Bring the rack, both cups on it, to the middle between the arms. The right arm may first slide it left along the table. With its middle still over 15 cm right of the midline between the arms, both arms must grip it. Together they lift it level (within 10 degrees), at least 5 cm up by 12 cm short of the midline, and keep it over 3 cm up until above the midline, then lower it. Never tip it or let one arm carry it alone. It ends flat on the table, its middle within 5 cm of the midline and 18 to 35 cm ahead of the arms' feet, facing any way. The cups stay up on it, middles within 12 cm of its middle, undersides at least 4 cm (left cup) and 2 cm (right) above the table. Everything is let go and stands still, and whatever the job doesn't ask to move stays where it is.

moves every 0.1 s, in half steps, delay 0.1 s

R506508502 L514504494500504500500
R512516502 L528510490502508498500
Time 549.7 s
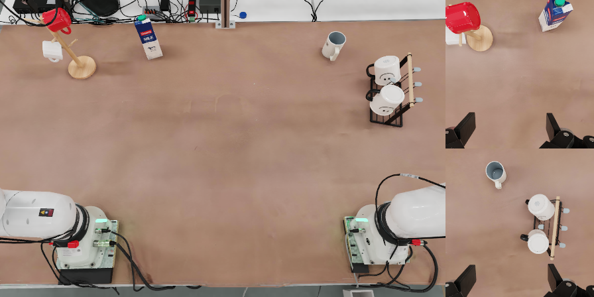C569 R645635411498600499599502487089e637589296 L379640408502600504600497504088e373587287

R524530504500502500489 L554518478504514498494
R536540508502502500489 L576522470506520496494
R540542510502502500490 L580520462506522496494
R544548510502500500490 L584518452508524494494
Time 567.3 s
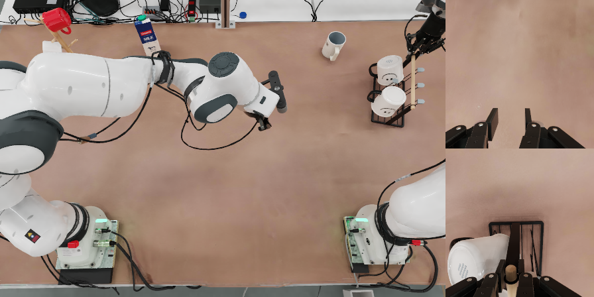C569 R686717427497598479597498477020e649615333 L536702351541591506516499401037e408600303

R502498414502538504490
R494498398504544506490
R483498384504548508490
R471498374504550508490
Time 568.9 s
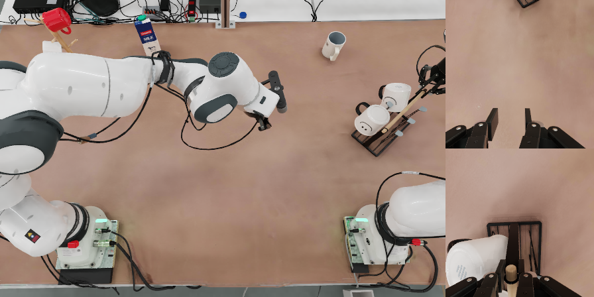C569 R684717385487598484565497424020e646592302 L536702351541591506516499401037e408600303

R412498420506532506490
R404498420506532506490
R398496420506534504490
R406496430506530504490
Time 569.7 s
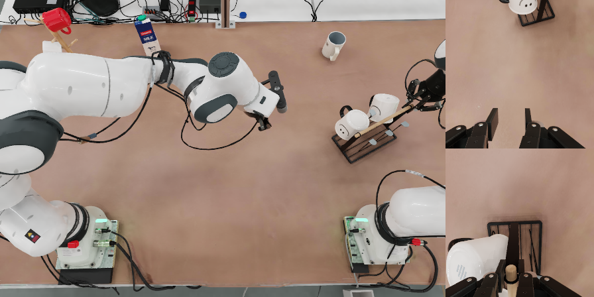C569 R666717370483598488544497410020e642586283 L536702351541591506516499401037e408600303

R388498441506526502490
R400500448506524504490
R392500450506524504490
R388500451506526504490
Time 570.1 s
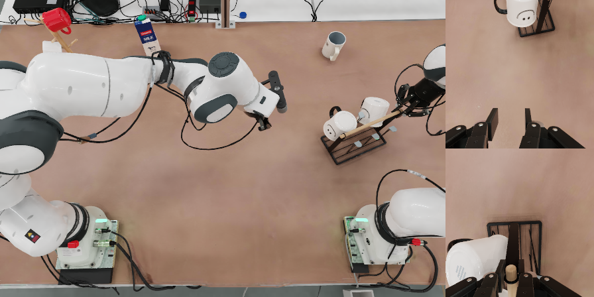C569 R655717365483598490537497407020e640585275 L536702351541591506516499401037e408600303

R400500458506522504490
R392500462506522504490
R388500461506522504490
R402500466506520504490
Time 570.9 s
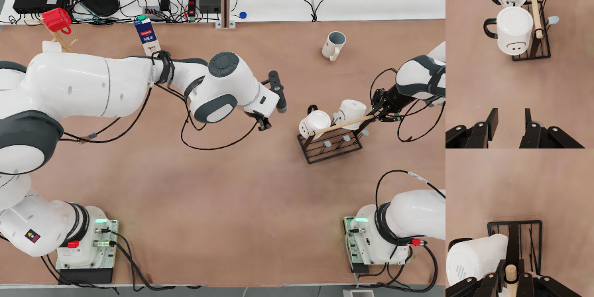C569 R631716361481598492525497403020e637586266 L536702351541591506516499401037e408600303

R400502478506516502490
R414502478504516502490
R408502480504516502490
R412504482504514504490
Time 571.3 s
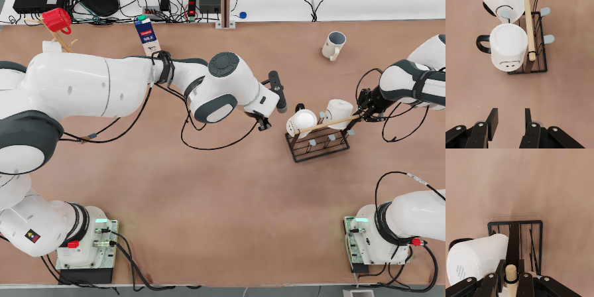C569 R618716361481598493523498403020e636586265 L536702351541591506516499401037e408600303

R426504484504514504490
R432504486504512504490
R440506490504512502490
R446506492502512502490
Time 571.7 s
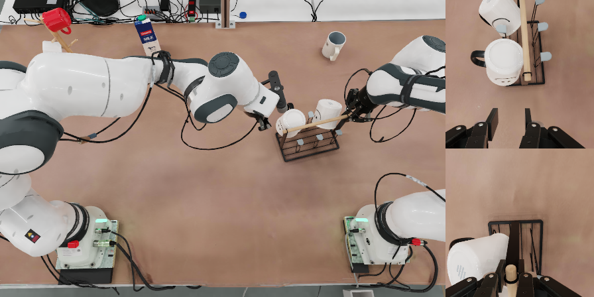C569 R608716361481598495521499402020e635586265 L536702351541591506516499401037e408600303

R456508492502512502490
R460508494502512504490
R464508496500512504490
R466510498500512504490
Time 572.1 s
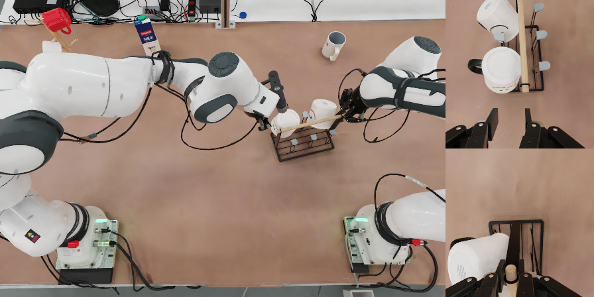C569 R603715361481598495521499402020e634586265 L536702351541591506516499401037e408600303

R464510498500510504490
R468510498500510502490
R468512498500510502490
R466512500500510502490
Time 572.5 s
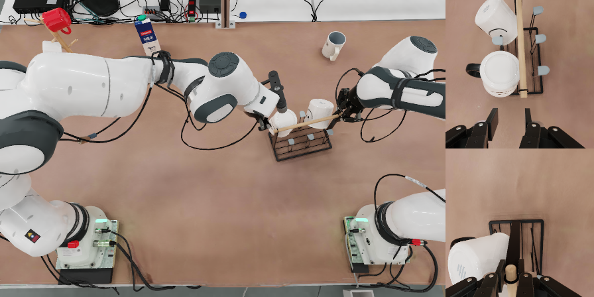C569 R600715361481598496521500402020e634586265 L536702351541591506516499401037e408600303

R472512498500510504490
R476512498500512504490
R482512496500512504490
R484512496500512502490
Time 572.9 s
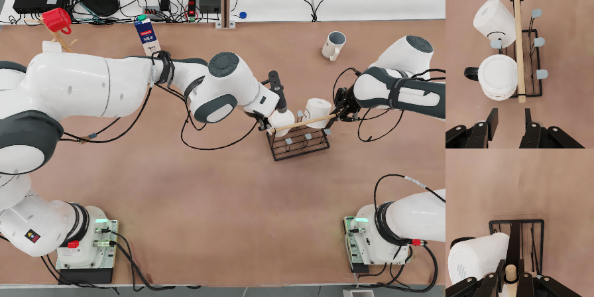C569 R599715362481598496521500402020e634586266 L536702351541591506516499401037e408600303

R484512496500512502490
R484512496500512502490
R488512496500508502490
R494510494
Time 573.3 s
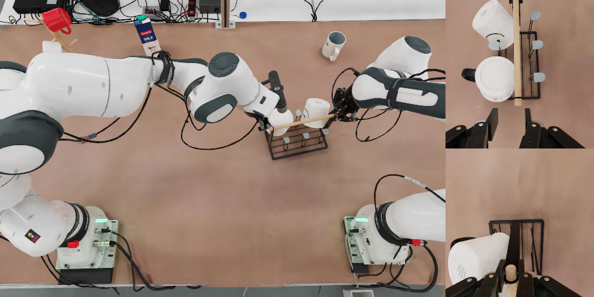C569 R597716362480598496518500402020e633586266 L536702351541591506516499401037e408600303

R500508492
R504504492
R504502492
R504502494
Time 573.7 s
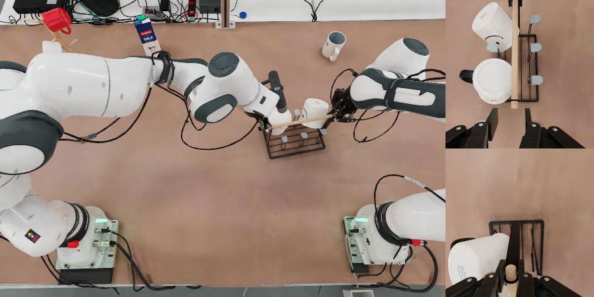C569 R596716362480598497516500401020e633585267 L536702351541591506516499401037e408600303

R504500494
R502500494
R502498494
R502498496
R502498496
R500496496
R500496496
R500496496
R502496496
R502496496
R502496498
R502496498
R502496498
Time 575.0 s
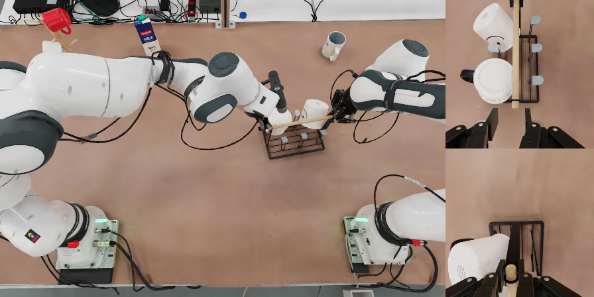C569 R596717361480598497516500401020e633585267 L536702351541591506516499401037e408600303

R502496498
R502496500
hold
hold
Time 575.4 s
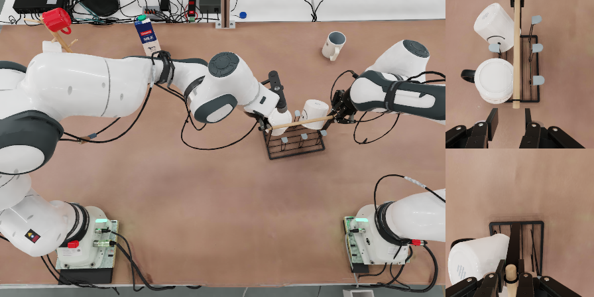C569 R596717361480598497516500401020e633586266 L536702351541591506516499401037e408600303

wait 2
L502512498502500498500
L502524498502500496500
L510548496502498494500
L514566496502500492500
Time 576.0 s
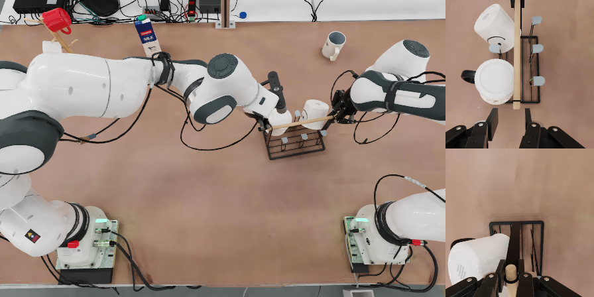C569 R596717361480598497516500401020e633586266 L536703351543590507516500401037e408601304

L516560496500500494500
L522560498500500494500
L526554502
L528548506
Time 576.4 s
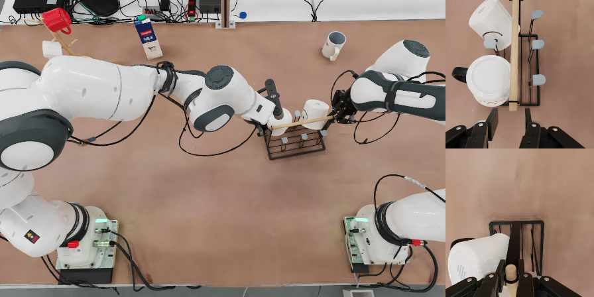C569 R596717361480598497516500401020e633586266 L537711350546589507517499401037e410603306

R502500504 L524534504
L524528506
L526522508
L526522510
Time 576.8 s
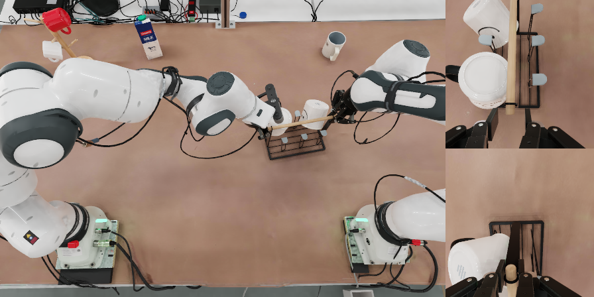C569 R596717361480598497516500401020e633586266 L539715350546588507517498401037e413605307

L528524510
L528526510
L528528510
L526522508
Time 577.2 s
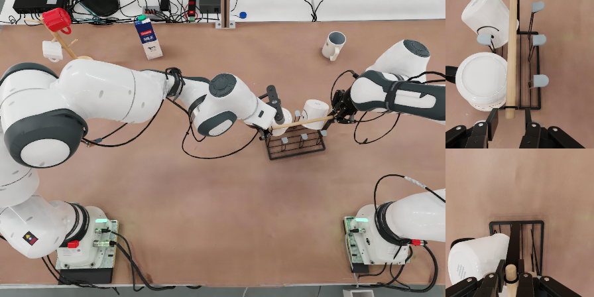C569 R596717361480598497517500401020e633586266 L540718350546588507517499401037e414607308

L522518508
L520514508
L518510508504500498491
L518510508504500498491
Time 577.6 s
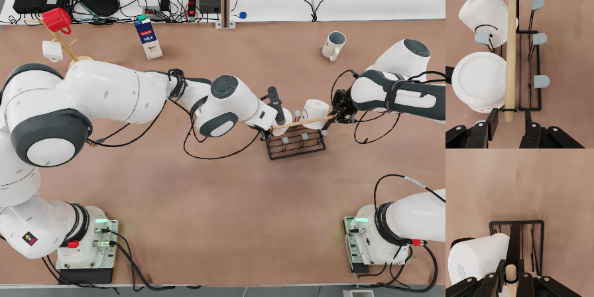C569 R597716361480598497517500401020e633586266 L541719350546588507517499401037e415608309

L516510506502500500492
L514510504
L514510506
L514508506
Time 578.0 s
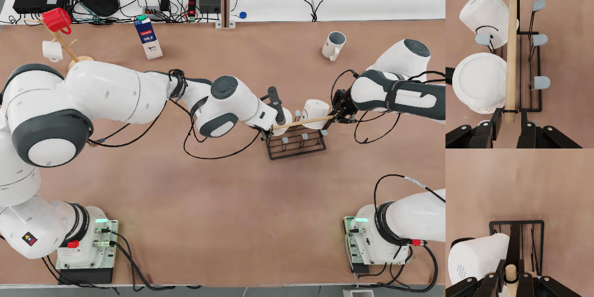C569 R597716361480598497517500401020e633586266 L541719351547588507517499401028e416608309

L514508506
L510508504
L506506502
hold
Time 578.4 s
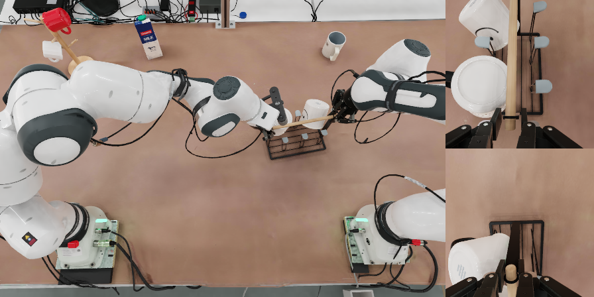C569 R597716361480598497517500401020e633586266 L543720351547588508517499401028e417610310

L498498500500500500472
L496496500500500500472
L494496498500500500473
L494496498500500502480
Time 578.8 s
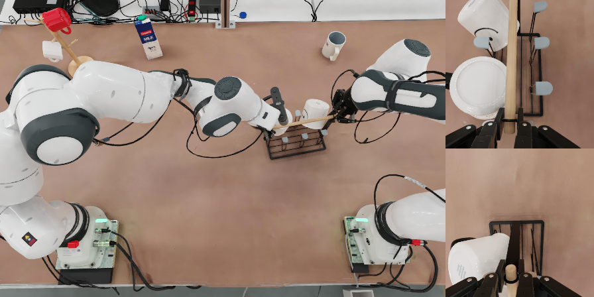C569 R597716361480598497517500401020e633586266 L544721352547588508517499401020e417610310

L494496498500500502480
L494496498500500502480
L494496498
L494496498
L494496498
L494496498
L494496498
L494496498
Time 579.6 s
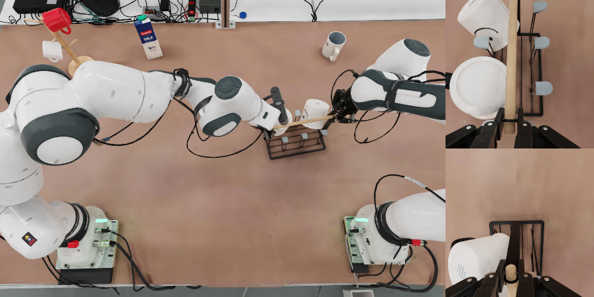C569 R597716361480598497517500401020e633586266 L544721352547588507517499401020e417610310

L494496498
L494496498
L496496498
L496496498
L496498498
L496498498
R492500498 L506498500
R484502498 L516498504
R476496496500502502490 L524488504
R468490494500502504490 L532478508502502502490
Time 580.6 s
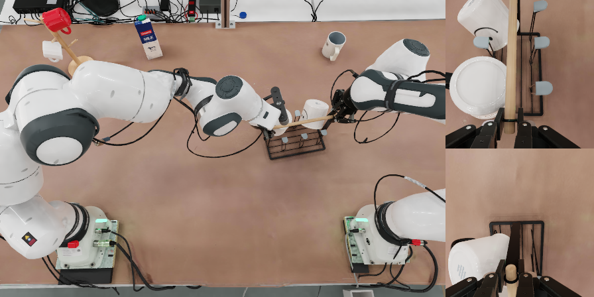C569 R596717361480598496517500401020e633586266 L543721351545589507517499401020e417610310

R462482494500502510490 L540460510502502504490
R454474492500502514490 L550446510502500506490
R448462490500502514490 L544434508
R444448488502500512490 L540426504506500496490
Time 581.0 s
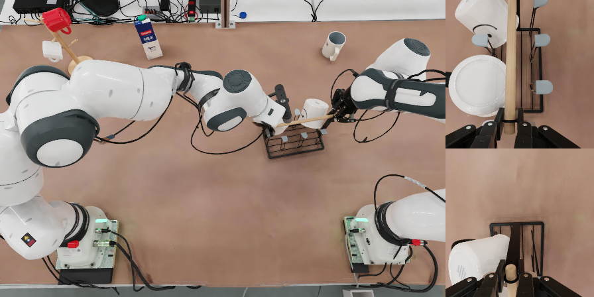C569 R596716362479598497516500401020e633586266 L543718352538592506517500401020e418610309

R432430482502498512490 L530416500506500490490
R422416478504498512490 L520408498508502488490
R406408470504500510490 L504402492508502486490
R390406463504500510490 L488398488506504486490
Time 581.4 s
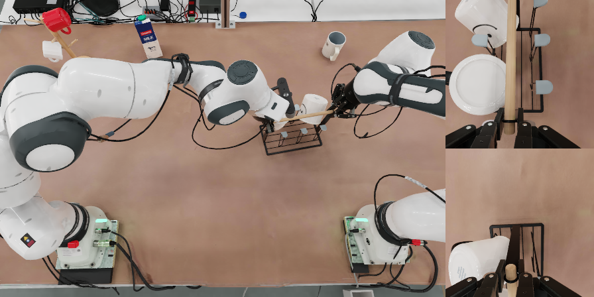C569 R594710364477597498516501401020e634586264 L540710353535593508518502402020e415606306

R372416457502500508490 L470410482504504484490
R362428451500500508490 L458420478502504484490
R382448453498500508490 L478440480500504482490
R378464453498500508490 L474454480500504482490
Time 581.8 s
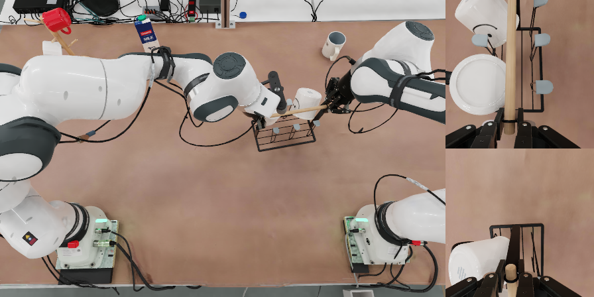C569 R584701363477597500516504401020e634586258 L530701352533594511518505402020e407598300

R374474453496500508490 L472464480500504480490
R392478460496500508490 L490470486500506480490
R380482461498500510490 L478472486500504480490
R370486463498500510490 L468474488500504482490
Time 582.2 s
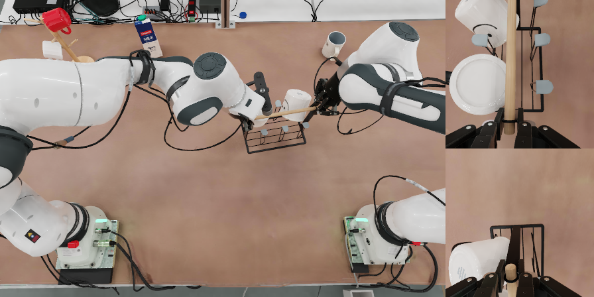C569 R574698359478597500516504401020e633587258 L520698349533594510518504402020e400593294

R384488469498500510490 L482476494502504482490
R372490471498500510490 L472476494502504482490
R366490473498498510490 L464474494504502482490
R382490475498500512490 L480474496504502482490
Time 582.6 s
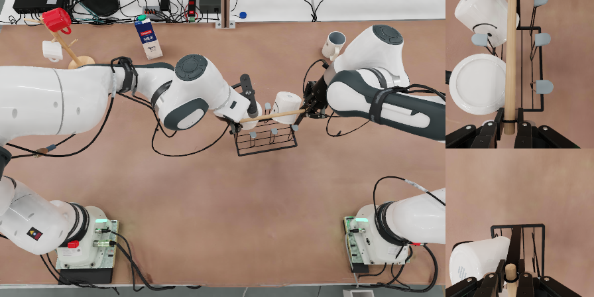C569 R564698357478598500516504401020e631586259 L511699347534594508517503402020e394590288

R372490475498500512490 L472472496506502482490
R366490473498500512490 L464472494506502482490
R382490475498500510490 L482472498506502482490
R372490477498500510490 L472470498508502484490
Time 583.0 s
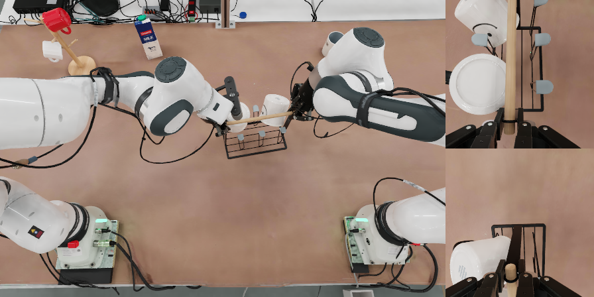C569 R554698355478598500516503401020e629586263 L500699345534594507517501402020e389587281

R366490475498500510490 L466468498508502484490
R384488479498502510490 L482468502508504484490
R374488479500502510490 L474466502508504484490
R368490477500500508490 L468466500508504484490
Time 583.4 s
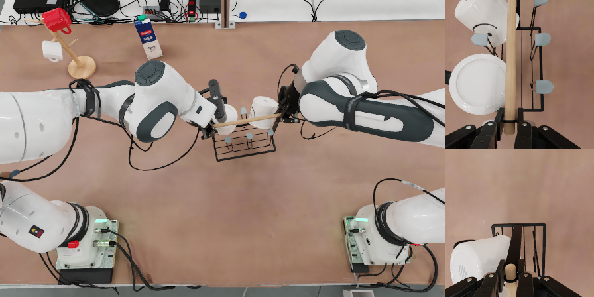C569 R543699353477597499516503401020e627586267 L490700343535594507518501402020e384586273

R368496475500500508490 L466472500508504484490
R366504475498500508490 L466478496508504484490
R380520475498500510490 L480492496508502486490
R394534478498500510490 L494504498508502486490
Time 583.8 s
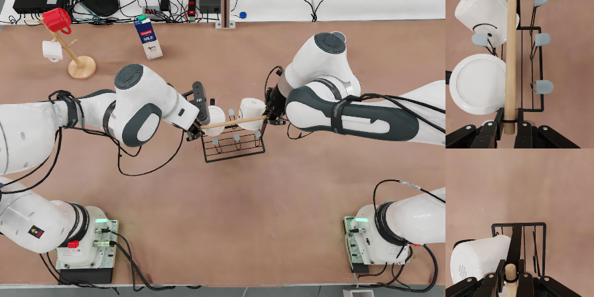C569 R533700352477597499516503401020e624586273 L479701342535593507517501402020e380585266

R414542482500500508490 L514514504508502486490
R432542486500500508490 L530516508508504484490
R444536488500502508490 L542512512508504484490
R452524490500502506490 L550502514508504486490
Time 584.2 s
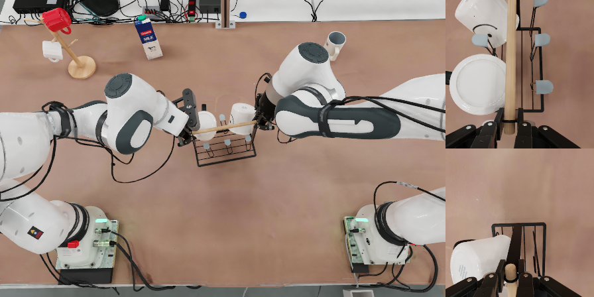C569 R526706351476597498517503401020e621587280 L473707340535593507518501402020e378585265

R458520490500502506490 L556500516508504486490
R460516490502502506490 L558498516508504486490
R460516488502502506490 L558498516508506486490
R460516488502504506490 L558498518508506486490
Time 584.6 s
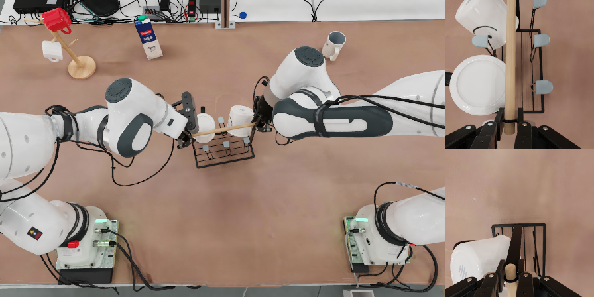C569 R525710351476597498517502402020e620588284 L472710340536593507519501402020e379585267

R462512488502504506490 L558494516508506486490
R462512486502504506490 L558496516508506488490
R462512486502504506490 L558496516508504488490
R462508486502504506490 L560492516508504488490
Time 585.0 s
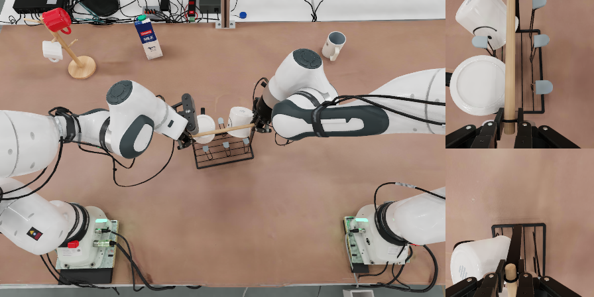C569 R525712351476597497517502402020e619588286 L472712340536593507518501402020e380585268

R462504486502504506490 L560488514508504486490
R462500484502504508490 L560484514508506486490
R462496486504504508490 L558482516508506486490
R462496486504504508490 L558480516510504488490
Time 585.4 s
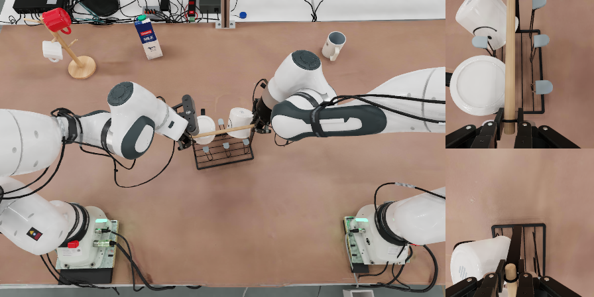C569 R525714351477597497517501401020e619589287 L472714340536593507518500402020e381585270

R462494486504502508490 L558480516508504488490
R462494486504502508490 L558480514508504488490
R462494484504502508490 L558480514508504488490
R460498484504502506490 L556484514508504486490
R458502484504502504490 L556490514510504486490
R458508484504502504490 L556496514508504486490
R458514484502502506490 L554500514508504486490
